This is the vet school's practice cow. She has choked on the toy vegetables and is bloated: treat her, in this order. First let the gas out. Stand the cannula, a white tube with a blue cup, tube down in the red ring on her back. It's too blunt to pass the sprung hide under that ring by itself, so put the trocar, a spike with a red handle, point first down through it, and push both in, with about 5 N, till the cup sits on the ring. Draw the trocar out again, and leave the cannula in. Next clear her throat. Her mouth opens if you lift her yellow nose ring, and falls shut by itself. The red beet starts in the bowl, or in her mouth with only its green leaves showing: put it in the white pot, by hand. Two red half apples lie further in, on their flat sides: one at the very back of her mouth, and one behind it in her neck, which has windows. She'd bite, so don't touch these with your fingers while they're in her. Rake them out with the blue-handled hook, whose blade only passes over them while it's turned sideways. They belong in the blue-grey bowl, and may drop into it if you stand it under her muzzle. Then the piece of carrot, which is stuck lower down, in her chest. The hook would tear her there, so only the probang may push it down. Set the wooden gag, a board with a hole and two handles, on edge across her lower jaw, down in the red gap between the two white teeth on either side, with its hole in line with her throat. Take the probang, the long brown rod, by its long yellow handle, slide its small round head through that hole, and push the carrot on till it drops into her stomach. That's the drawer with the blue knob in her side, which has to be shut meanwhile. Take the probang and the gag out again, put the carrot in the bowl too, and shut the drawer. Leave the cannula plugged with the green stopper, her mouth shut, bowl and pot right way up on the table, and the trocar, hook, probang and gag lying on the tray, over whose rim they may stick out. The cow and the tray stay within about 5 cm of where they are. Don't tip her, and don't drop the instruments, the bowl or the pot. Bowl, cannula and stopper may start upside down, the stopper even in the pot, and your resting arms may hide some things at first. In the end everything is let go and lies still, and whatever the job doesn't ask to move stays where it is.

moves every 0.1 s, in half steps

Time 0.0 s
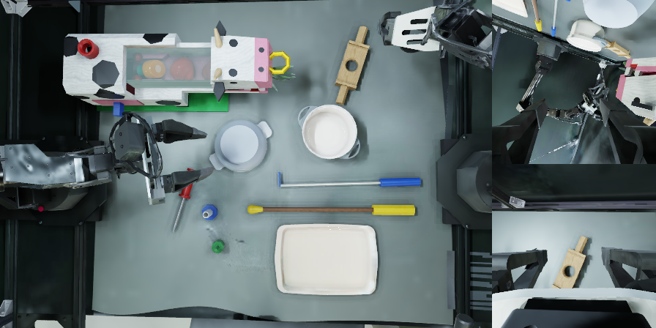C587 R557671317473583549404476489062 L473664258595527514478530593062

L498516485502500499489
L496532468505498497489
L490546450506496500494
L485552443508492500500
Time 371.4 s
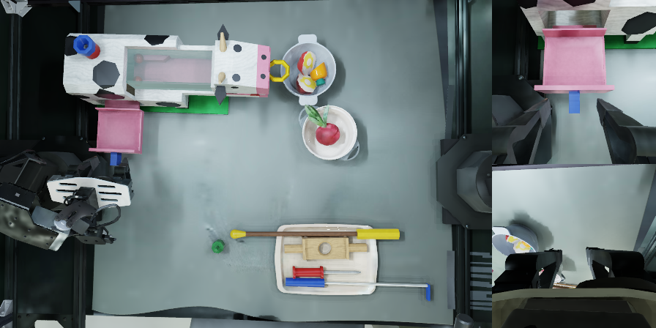C587 R567679336480584449402483511026 L417689257501586551600502496055

L499520504
L499518504
L499518504500498498500
L499514506
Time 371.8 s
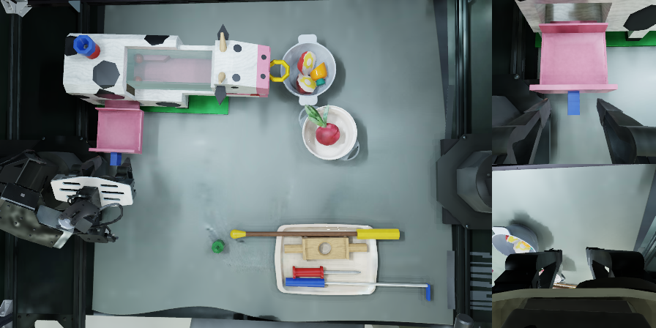C587 R567679336480584449402483511026 L417692257501586551600501495055

L497508503
L500504502
L498502501
hold
L498502501
L500500516
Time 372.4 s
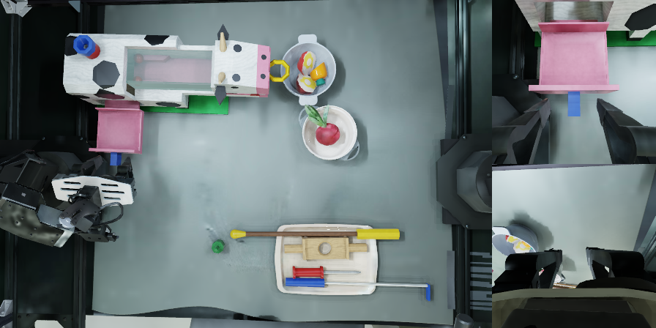C587 R567679336480584449402483511026 L417692258502586551600501496055

L502500532500498498500
L502500550
L503498563
L503498577
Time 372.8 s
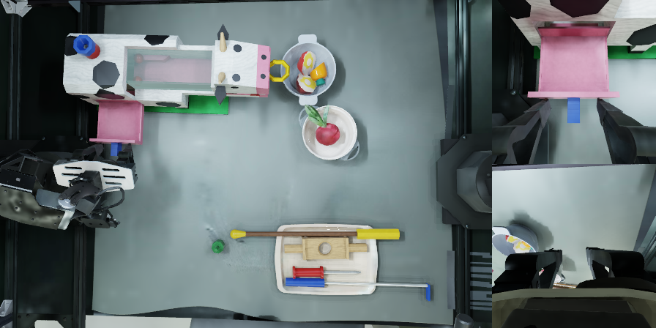C587 R567679336480584449402483511026 L417692266501586551600501496055

L504498583
L503498563
L505498555503500497500
L508498549
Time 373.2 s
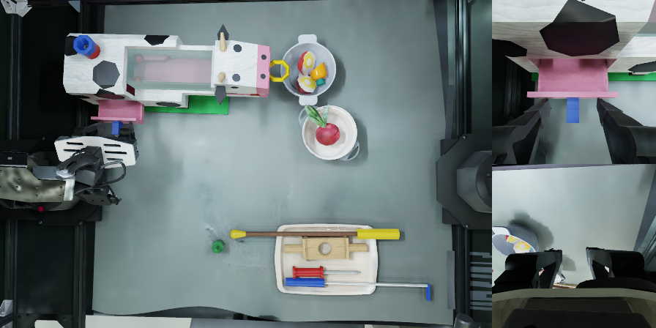C587 R567679336480584449402483511026 L418692277502586551600500496055

L508496549
L506496532
L508496527
L508496525
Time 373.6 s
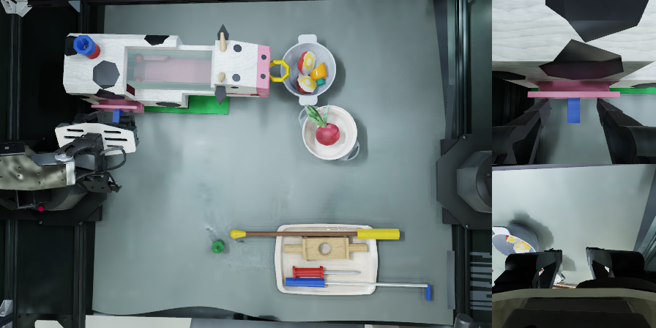C587 R567679336480584449402483511026 L418692283502586551600500496055

L508494527
L511492523
L511492521
L511492521
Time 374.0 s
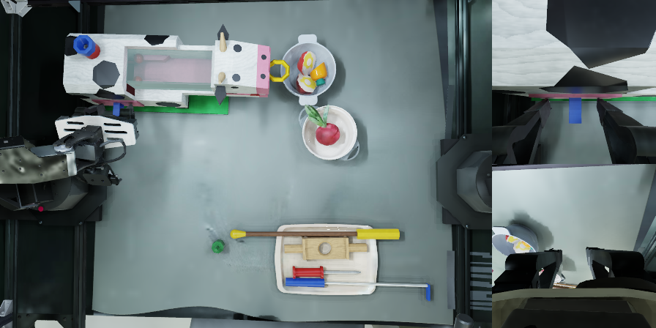C587 R567679336480584449402483511026 L418693286502586551600500496055

L512492519
L509492515
L506492510
L504492509
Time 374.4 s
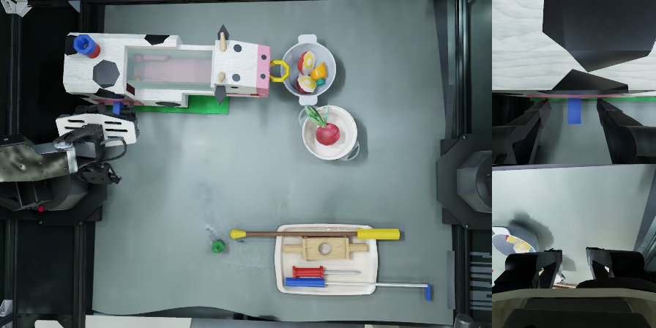C587 R567679336480584449402483511026 L418693286502587550600500496055

L506492510
L506492510
L506492510
L506492510
L506492510
L506492510
L506492510
L508472492
L511454474503500495500
L516438452501502494500
L522436437499504496500
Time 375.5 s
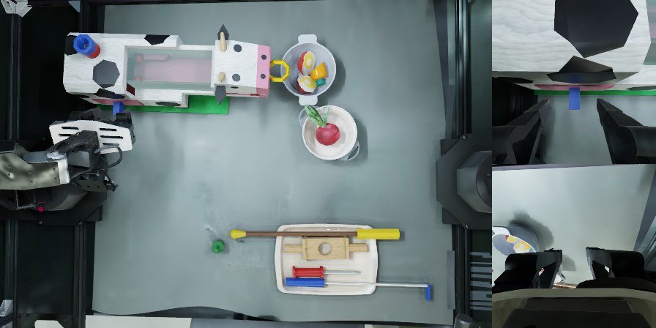C587 R567679336480584449402483511027 L418687281502586551600500496055

L532450430497506497500
L541462426496508499500
L550470424494512499500
L538480448496508499500
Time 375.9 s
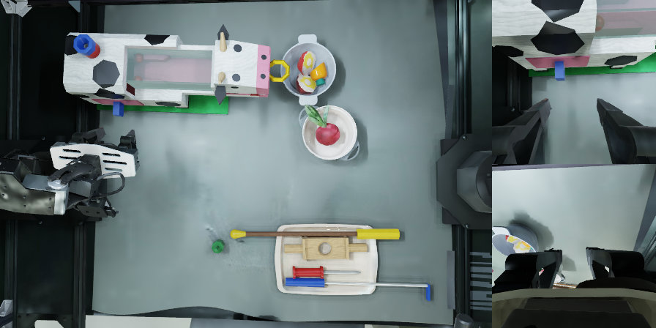C587 R567679336480584449402483511027 L423681270504587549600500491055

L540486448496508499500
L546490441497508497500
L555490427496514499500
L545490443497512497500
